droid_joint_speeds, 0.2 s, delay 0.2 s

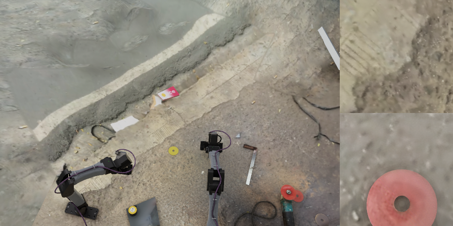R joints 10 144 120 -27 2 1, 624 -296 36, 62 8 -78, 14 -99 2, 93. L joints -46 84 69 -56 -24 -47, 269 214 156, 51 6 -86, 9 -100 -1, 92. Camera -558 -292 1995, 57 14 -81, 24 -97 0

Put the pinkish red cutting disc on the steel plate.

[-0.01, 0.00, 0.02, -0.02, 0.00, -0.01, 0.00, 0.00, 0.00, 0.00, 0.00, 0.00, 0.00, 0.00]
